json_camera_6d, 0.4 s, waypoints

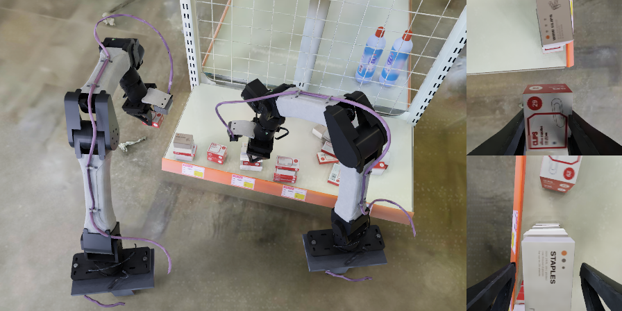R 61 -15 1176, -24 52 82, 13 -82 56, 62. L -242 -113 1175, 24 62 75, -30 78 -55, 34. Camera 1050, 0 -56 -83
{"right": {"position": [0.061, -0.015, 1.176], "rotation": [-0.962, -0.239, -0.130, 0.127, -0.817, 0.563], "gripper": 0.062}, "left": {"position": [-0.242, -0.113, 1.175], "rotation": [0.923, 0.090, -0.374, -0.298, 0.782, -0.548], "gripper": 0.034}}

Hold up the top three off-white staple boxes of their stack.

{"right": {"position": [0.060, -0.010, 1.185], "rotation": [-0.961, -0.242, -0.136, 0.128, -0.820, 0.558], "gripper": 0.063}, "left": {"position": [-0.242, -0.113, 1.175], "rotation": [0.924, 0.091, -0.373, -0.298, 0.781, -0.548], "gripper": 0.000}}
